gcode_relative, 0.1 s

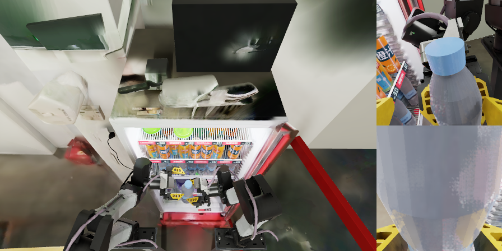R 175 -13 524, -5 98 -22, 100 5 1, 54. L 189 18 604, 3 -98 -20, -98 1 -20, 80. Camera -99 -22 1448, 57 1 -82, 1 -100 -1

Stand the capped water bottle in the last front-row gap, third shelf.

T1 G91 G1 X0.0 Y0.0 Z0.0 A0.0 B0.0 C0.0 S13.5
T2 G91 G1 X0.4 Y-3.5 Z0.4 A-0.1 B0.2 C-0.1 S79.8
